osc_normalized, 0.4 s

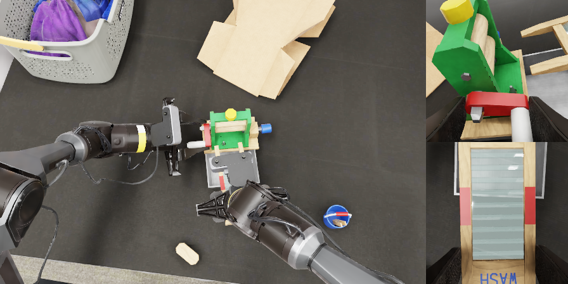R 249 -43 125, 25 5 -97, 24 -97 1, 60. L 389 49 101, 32 -84 -44, -94 -21 -28, 50. Camera 85 -12 854, 36 4 -93, 12 -99 0

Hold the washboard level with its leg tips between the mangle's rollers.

[0.000, 0.000, 0.000, 0.000, 0.000, 0.000, 0.04, 0.000, 0.003, 0.000, 0.000, 0.000, 0.000, 0.20]
